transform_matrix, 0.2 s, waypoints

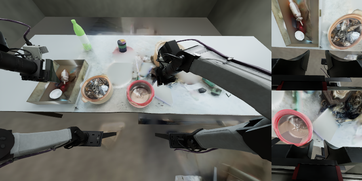R 316 -160 139, 34 8 -94, 24 -97 0, 40. L 277 450 221, 41 8 -91, 1 -100 -9, 60. Camera 47 -3 563, 46 1 -89, 2 -100 0
right matrix: 0.910 0.242 0.336 0.316 0.228 -0.970 0.081 -0.160 0.346 0.003 -0.938 0.139; gripper: 0.040
left matrix: 0.910 0.014 0.414 0.277 -0.023 -0.996 0.084 0.450 0.414 -0.086 -0.906 0.221; gripper: 0.060

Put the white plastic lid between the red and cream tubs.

right matrix: 0.901 0.256 0.350 0.313 0.241 -0.967 0.087 -0.164 0.360 0.006 -0.933 0.157
left matrix: 0.910 -0.002 0.415 0.282 -0.047 -0.994 0.099 0.481 0.413 -0.110 -0.904 0.191; gripper: 0.054
